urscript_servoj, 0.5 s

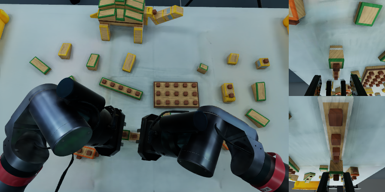R joints -26 -32 47 -118 -34 66 65, 193 5 69, 6 52 -85, -99 10 0, 22. L joints -19 23 -25 -125 33 97 -39, 198 67 89, -3 -34 -94, 99 -10 0, 48. Camera 154 0 623, 29 0 -96, 2 -100 1
servoj([-0.4619, -0.5585, 0.8159, -2.0543, -0.5946, 1.1434, 1.1379]) # right
rq_move(140) # right
servoj([-0.3270, 0.4075, -0.4442, -2.1737, 0.5750, 1.6897, -0.6720]) # left
rq_move(0) # left

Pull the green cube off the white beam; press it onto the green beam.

servoj([-0.4740, -0.4954, 0.8448, -1.9313, -0.5652, 1.0849, 1.1081]) # right
rq_move(144) # right
servoj([-0.3250, 0.3955, -0.4736, -2.0626, 0.5615, 1.5927, -0.6247]) # left
